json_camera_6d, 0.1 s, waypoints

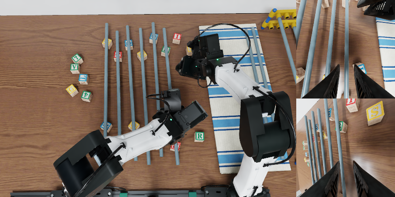R 123 -111 944, -46 -7 89, 87 17 46, 31. L 85 44 887, 6 -25 97, 99 -11 -9, 31. Camera 925, 0 -35 -94
{"right": {"position": [0.123, -0.111, 0.944], "rotation": [0.185, -0.983, 0.016, 0.870, 0.172, 0.462], "gripper": 0.031}, "left": {"position": [0.085, 0.044, 0.887], "rotation": [-0.125, -0.961, -0.246, 0.990, -0.106, -0.089], "gripper": 0.031}}

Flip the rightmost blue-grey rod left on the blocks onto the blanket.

{"right": {"position": [0.108, -0.122, 0.939], "rotation": [0.178, -0.984, -0.005, 0.859, 0.153, 0.489], "gripper": 0.031}, "left": {"position": [0.085, 0.043, 0.886], "rotation": [-0.115, -0.963, -0.244, 0.991, -0.094, -0.096], "gripper": 0.031}}
